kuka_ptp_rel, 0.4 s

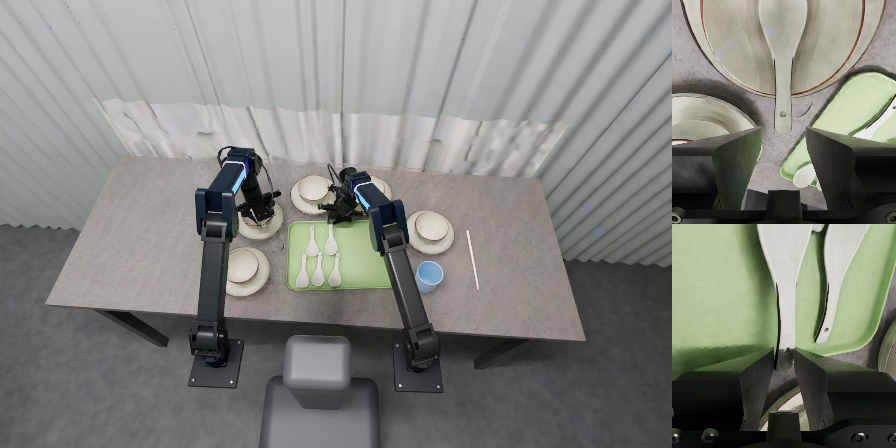R joints 18 161 132 -55 -26 10, 479 -18 44, -7 45 -89, -14 88 46, 16. L joints -2 149 129 -82 9 151, 441 211 116, -25 -14 -96, 47 -88 0, 35. Camera -196 -45 1143, 52 1 -85, 3 -100 1

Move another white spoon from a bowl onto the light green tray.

R: PTP_REL {A1 0.06, A2 0.17, A3 -0.11, A4 0.08, A5 -0.30, A6 -0.61}
R: GRIP(0.0)
L: GRIP(36.5)
